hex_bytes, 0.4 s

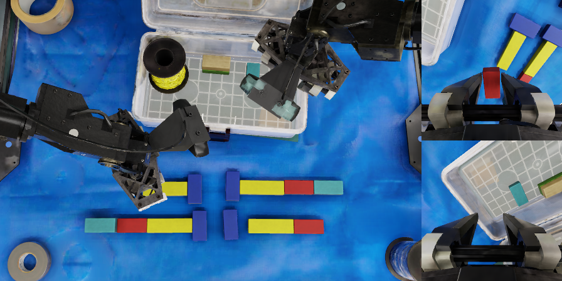R 140 675 262, -1 100 1, -82 -2 58, 40. L -121 696 103, 1 100 0, 41 0 -91, 26. Camera 787, 0 98 21, 100 0 0

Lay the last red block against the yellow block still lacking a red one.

7F4A088C481E8074FE5D76728528F780F7D5ACDC59
